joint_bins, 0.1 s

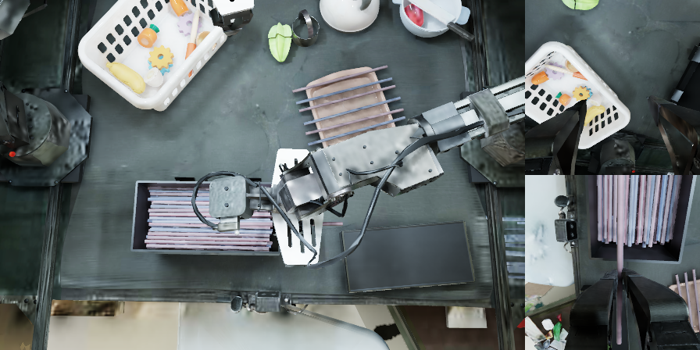R joints 21 14 -14 2 73 20, -190 -20 204, -13 22 -97, 99 4 -12, 3. L joints 16 16 -33 0 106 -1, 116 65 280, 1 0 -100, -96 -27 -1, 61. Camera -250 -8 838, 21 3 -98, 1 -100 -3

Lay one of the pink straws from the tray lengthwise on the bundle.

127 131 117 128 136 128 0 128 128 128 128 128 128 253
